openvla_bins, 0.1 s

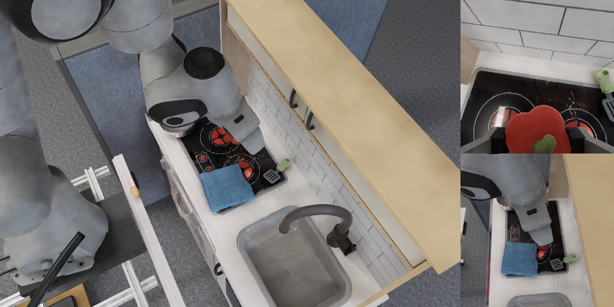R 12 -60 962, 21 35 91, 60 69 -40, 44. Camera 893, 0 -50 -86

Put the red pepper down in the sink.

128 128 128 128 128 128 129
